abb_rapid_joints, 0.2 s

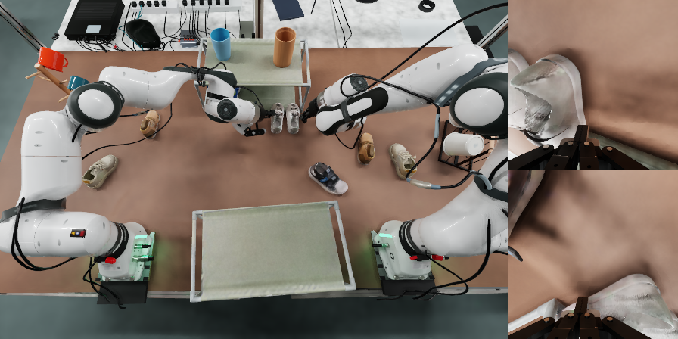R joints 6 33 23 -126 5 180 144, 552 -198 32, 25 32 -91, -81 59 -1, 0. L joints -2 66 -49 -91 109 155 68, 558 -39 37, 45 -44 -78, 14 90 -42, 0. Camera -50 18 932, 35 1 -94, -1 -100 -1
T_ROB_R: MoveAbsJ [5.7,33.5,22.7,-126.5,5.3,180.2,144.2], vmax, fine, tool0;
T_ROB_R: g_MoveTo 0.0;
T_ROB_L: MoveAbsJ [-2.2,66.2,-48.7,-91.3,109.1,155.4,68.0], vmax, fine, tool0;
T_ROB_L: g_MoveTo 0.0;

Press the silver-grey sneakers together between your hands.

T_ROB_R: MoveAbsJ [7.9,34.1,21.2,-125.1,5.5,179.9,145.4], vmax, fine, tool0;
T_ROB_L: MoveAbsJ [-4.8,68.1,-48.8,-87.9,106.2,154.1,70.5], vmax, fine, tool0;
